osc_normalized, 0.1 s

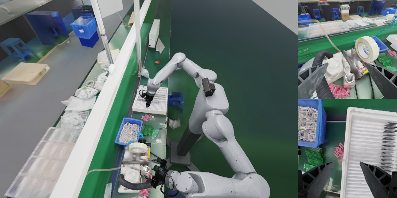R 432 -141 154, 19 12 -97, 5 -99 -11, 53. L 354 406 289, 74 -30 -60, -36 -93 1, 78. Camera 331 566 1117, 8 -63 -77, -99 -12 0

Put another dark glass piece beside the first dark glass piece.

[0.097, -0.115, -0.010, 0.015, -0.017, 0.004, -0.37, 0.000, 0.000, 0.000, 0.000, 0.000, 0.000, -1.00]
